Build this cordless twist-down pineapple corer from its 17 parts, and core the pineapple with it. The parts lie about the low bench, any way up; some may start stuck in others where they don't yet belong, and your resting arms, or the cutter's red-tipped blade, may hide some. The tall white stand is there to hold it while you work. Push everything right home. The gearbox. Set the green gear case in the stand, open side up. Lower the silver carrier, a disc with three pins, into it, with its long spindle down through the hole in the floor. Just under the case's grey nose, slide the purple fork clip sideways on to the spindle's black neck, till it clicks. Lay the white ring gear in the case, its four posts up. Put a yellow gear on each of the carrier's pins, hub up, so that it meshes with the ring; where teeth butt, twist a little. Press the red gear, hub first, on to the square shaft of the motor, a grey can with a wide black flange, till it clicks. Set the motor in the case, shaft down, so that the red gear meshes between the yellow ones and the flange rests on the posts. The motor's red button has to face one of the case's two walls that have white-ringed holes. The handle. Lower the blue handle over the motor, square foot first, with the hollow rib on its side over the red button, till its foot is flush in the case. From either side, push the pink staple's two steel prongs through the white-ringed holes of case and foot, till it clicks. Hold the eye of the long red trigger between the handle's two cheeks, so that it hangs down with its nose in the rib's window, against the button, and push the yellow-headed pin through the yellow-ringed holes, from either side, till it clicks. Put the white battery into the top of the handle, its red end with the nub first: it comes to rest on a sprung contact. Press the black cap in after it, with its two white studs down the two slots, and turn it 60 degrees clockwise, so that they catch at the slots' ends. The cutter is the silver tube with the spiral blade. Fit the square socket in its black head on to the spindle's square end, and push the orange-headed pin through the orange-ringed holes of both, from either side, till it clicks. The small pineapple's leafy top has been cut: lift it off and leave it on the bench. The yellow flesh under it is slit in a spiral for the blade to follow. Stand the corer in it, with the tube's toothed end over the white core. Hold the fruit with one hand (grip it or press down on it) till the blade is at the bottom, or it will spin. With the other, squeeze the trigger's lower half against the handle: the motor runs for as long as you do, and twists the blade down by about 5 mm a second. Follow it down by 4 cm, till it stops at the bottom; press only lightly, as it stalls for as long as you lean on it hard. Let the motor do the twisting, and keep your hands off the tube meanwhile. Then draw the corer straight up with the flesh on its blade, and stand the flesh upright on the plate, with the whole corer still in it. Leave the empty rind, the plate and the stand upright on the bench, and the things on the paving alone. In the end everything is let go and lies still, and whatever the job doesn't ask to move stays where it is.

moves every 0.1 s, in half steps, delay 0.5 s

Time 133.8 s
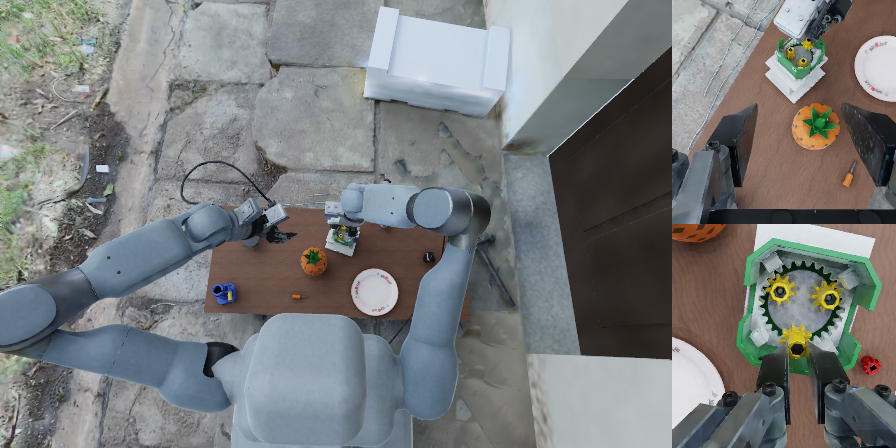C573 R511815341498600505513495599012e558668308 L463756331552581526545500411055e370650255

R498506502
hold
hold
hold
R498506500
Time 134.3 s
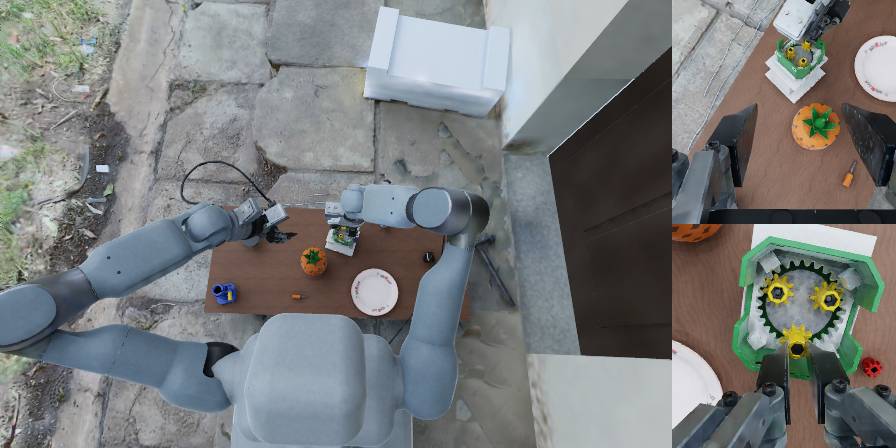C573 R511817342498600505513495599012e558669308 L463756331552581526545500411055e370650255

R500512500
R500514500
R500514500
R498508500
hold
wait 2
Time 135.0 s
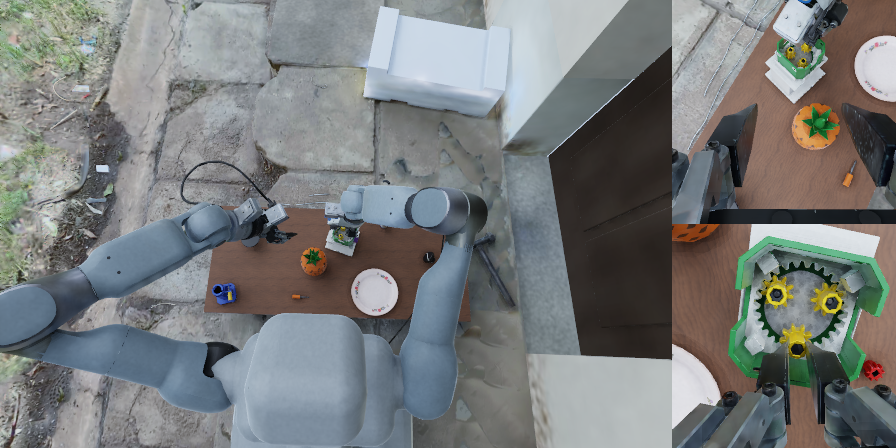C573 R511819342498600505513495599012e558670309 L463756331552581526545500411055e370650255

R500500500500500502514
R500500500500500502509
R500500500500500500507
hold
hold
hold
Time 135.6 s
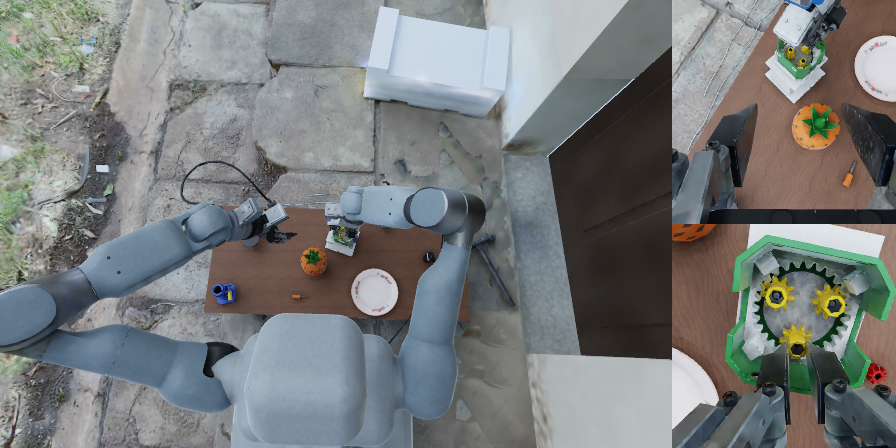C573 R511820342498600506513495599013e558671309 L463756331552581526545500411055e370650255

R502490498
R502482500
R502452500
R502426502
R500432504
R500452502
R500476498
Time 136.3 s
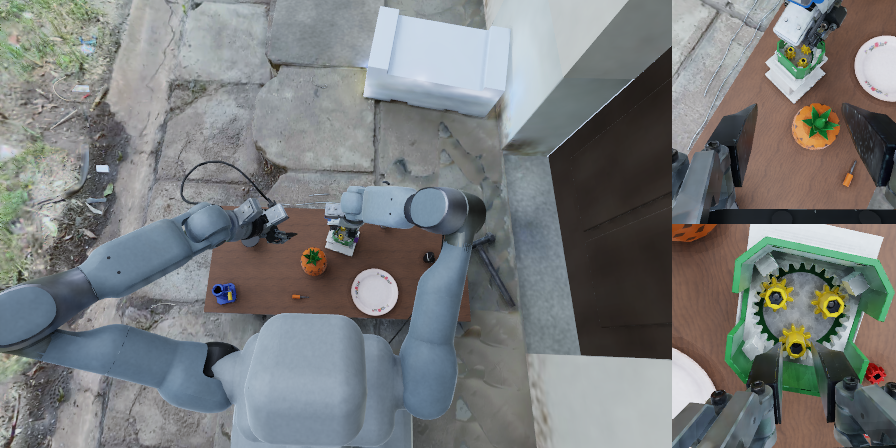C573 R511819342498600505513495599020e558669309 L463756331552581526545500411055e370650255

R498490500
hold
hold
R507498495502504514534 L509504511500504500485
R517498492503508528534 L521506524500506500485
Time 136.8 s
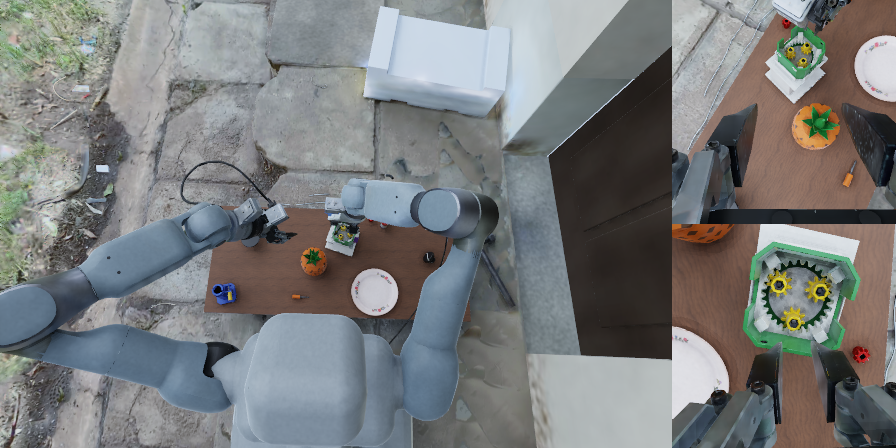C573 R512807342498600506512495599020e560662305 L463756331552581526545500411055e370650255

R527500491503508528524 L536510542500510502489
R523502489503506524508 L545512553500514502500e556482578
R515500490503504522500 L545510557500514500500
R517500492502504520500 L543512557500514500500
R517500494502506520500 L546512559500514502500
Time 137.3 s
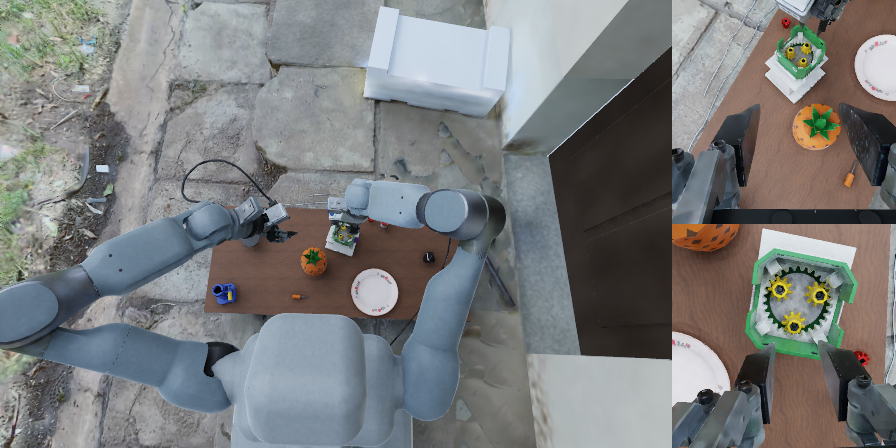C573 R512806342489599507516494599047e566662303 L464757334552582525543500410044e374649260

R519502494503506522500 L546512559500514502500
R519502492503506522500 L548510560500514500500e545520567
R519504490503506522500 L548512560500514500500e544526565
R517504490502504520500 L548512560500512500500
R519504490502504520500 L548512560500514500500
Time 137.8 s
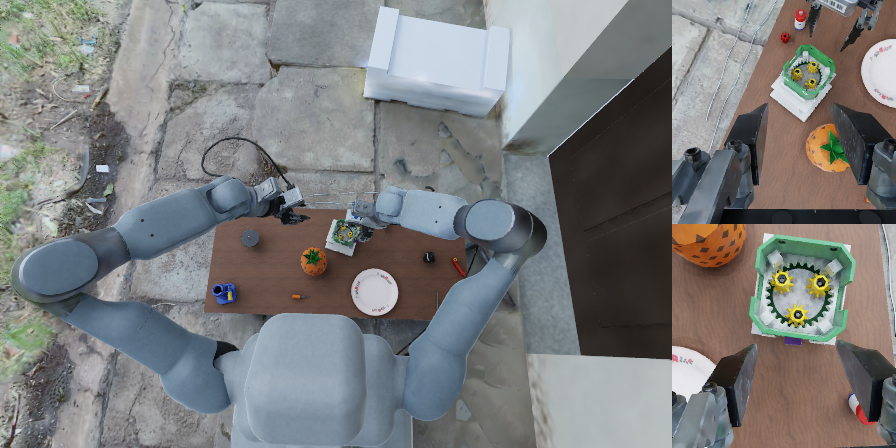C573 R516806340470595511521495598054e585665296 L475760347553583518532500405041e386647276

R517502490503506522500 L548510560500514500500
R517504490501506522500 L546510563502512500500
R511504491500504512500 L548518559502512500500
R508504497e515512490 L549528552500514502500e549552554
Re509508495 L541526539500512500500e536550544
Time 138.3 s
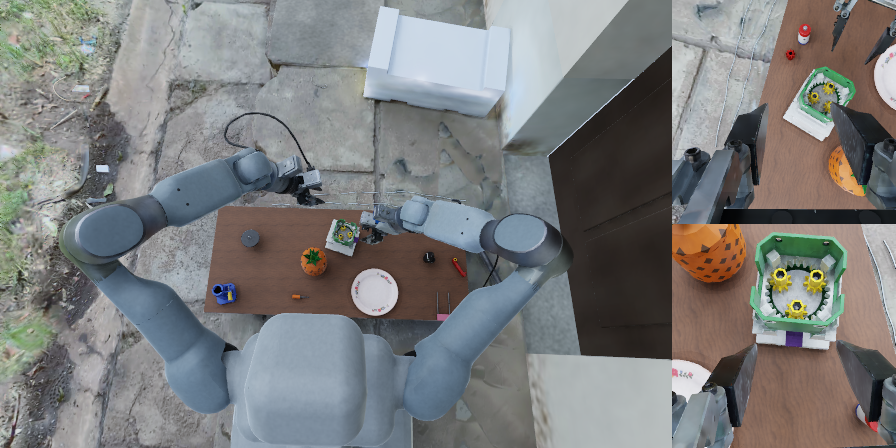C573 R520806339454588515525496597054e597670290 L486762360554584511520500402041e398651291

L540538527500506498500
L536554518500506500500
L531554506498508500500
L526554499e505554526
L526562497500504498500e497560523
